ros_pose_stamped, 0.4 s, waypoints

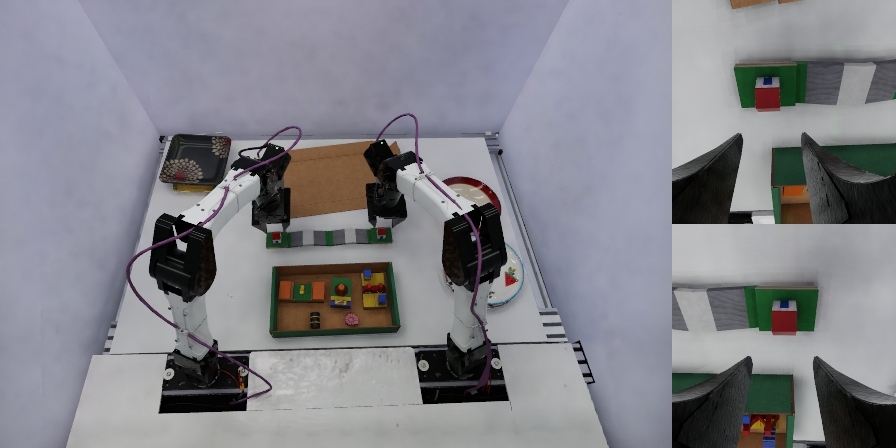R 361 -146 88, 21 1 -98, 3 -100 -1, 47. L 355 150 88, 20 -2 -98, 0 -100 2, 47. Camera -158 4 953, 51 -2 -86, -3 -100 1
right_pose: {position: {x: 0.3613, y: -0.1458, z: 0.0879}, orientation: {x: -0.994, y: -0.014, z: -0.105, w: 0.006}}
right_gripper: {position: 0.0471}
left_pose: {position: {x: 0.3547, y: 0.1504, z: 0.0876}, orientation: {x: 0.995, y: 0.003, z: 0.103, w: 0.009}}
left_gripper: {position: 0.0467}

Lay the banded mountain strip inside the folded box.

right_pose: {position: {x: 0.3661, y: -0.1458, z: 0.0549}, orientation: {x: -0.995, y: -0.010, z: -0.101, w: 0.004}}
right_gripper: {position: 0.0460}
left_pose: {position: {x: 0.3605, y: 0.1549, z: 0.0568}, orientation: {x: 0.994, y: 0.010, z: 0.107, w: 0.000}}
left_gripper: {position: 0.0461}
